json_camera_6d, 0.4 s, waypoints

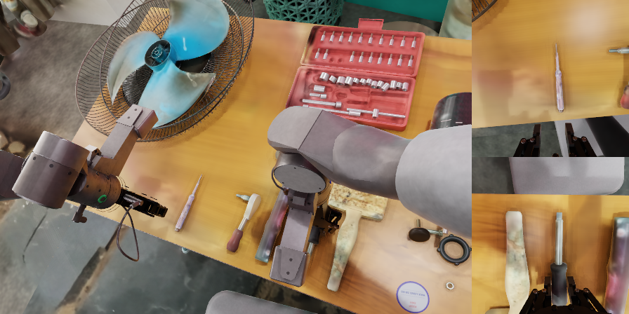R 146 129 697, 23 52 82, -90 -20 38, 21. L -155 95 716, 33 31 89, 87 28 -42, 32. Camera 714, -27 -42 -87
{"right": {"position": [0.146, 0.129, 0.697], "rotation": [-0.366, 0.829, -0.424, -0.902, -0.203, 0.380], "gripper": 0.021}, "left": {"position": [-0.155, 0.095, 0.716], "rotation": [0.375, -0.910, 0.178, 0.866, 0.275, -0.417], "gripper": 0.032}}

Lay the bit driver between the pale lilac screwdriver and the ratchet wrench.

{"right": {"position": [0.146, 0.129, 0.697], "rotation": [-0.366, 0.829, -0.424, -0.902, -0.203, 0.380], "gripper": 0.000}, "left": {"position": [-0.240, 0.073, 0.732], "rotation": [0.365, -0.913, 0.180, 0.873, 0.269, -0.407], "gripper": 0.033}}
